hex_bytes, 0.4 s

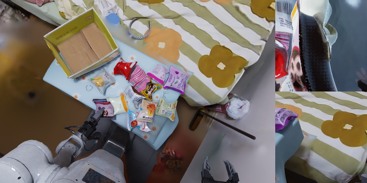R 338 794 -266, 9 58 81, 99 1 -12, 79. L -196 986 -63, 50 50 70, -29 86 -41, 72. Camera 1039, 0 100 5, 100 0 0

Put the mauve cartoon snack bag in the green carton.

8008008008008008000007FB8018A37E77FB7F8283
